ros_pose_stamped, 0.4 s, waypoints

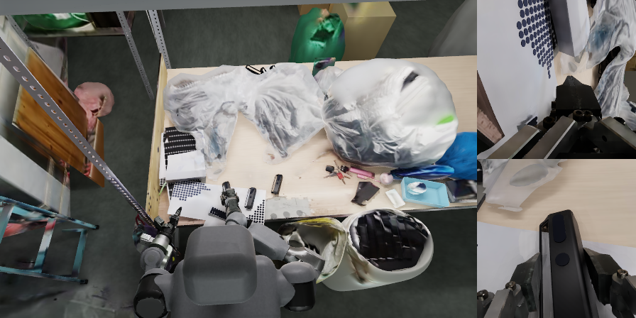R 535 2 11, 80 15 -58, 18 -98 0, 42. L 397 224 135, 88 -23 -42, 35 -28 89, 0. Camera -85 -31 1395, 51 -2 -86, -3 -100 0
right_pose: {position: {x: 0.5348, y: 0.0021, z: 0.0109}, orientation: {x: -0.886, y: -0.082, z: -0.454, w: 0.040}}
right_gripper: {position: 0.0425}
left_pose: {position: {x: 0.3965, y: 0.2235, z: 0.1350}, orientation: {x: 0.711, y: 0.451, z: 0.366, w: 0.397}}
left_gripper: {position: 0.0000}

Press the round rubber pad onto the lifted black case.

right_pose: {position: {x: 0.5311, y: -0.0059, z: 0.0548}, orientation: {x: -0.887, y: -0.083, z: -0.453, w: 0.044}}
right_gripper: {position: 0.0317}
left_pose: {position: {x: 0.4026, y: 0.1784, z: 0.1409}, orientation: {x: 0.741, y: 0.430, z: 0.331, w: 0.396}}
